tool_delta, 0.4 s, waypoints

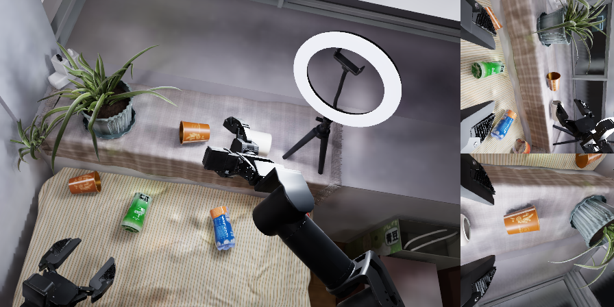R 92 847 486, -39 61 69, 20 -67 71, 82. L -186 877 184, 42 38 83, 89 0 -45, 82. Camera 1144, 13 88 46, 99 -15 0

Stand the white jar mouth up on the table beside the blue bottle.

R439516503518461491499 L500500500500500500500
